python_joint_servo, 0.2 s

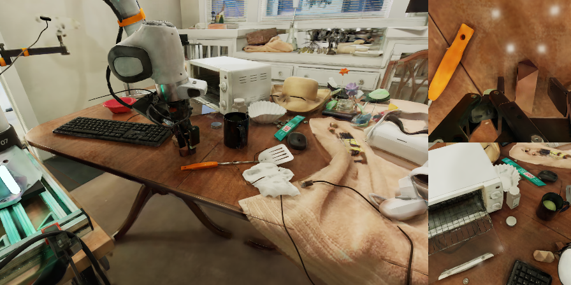R joints -15 17 -6 -150 35 174 -45, 398 -198 20, 12 -2 -99, 17 99 0, 51. Camera 12 -657 353, 66 59 -47, 66 -75 -2
arm.servo_j([-0.255, 0.289, -0.105, -2.622, 0.608, 3.035, -0.790])
arm.gripper.move(0.051)

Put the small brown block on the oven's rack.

arm.servo_j([-0.266, 0.310, -0.099, -2.602, 0.614, 3.036, -0.796])
arm.gripper.move(0.050)
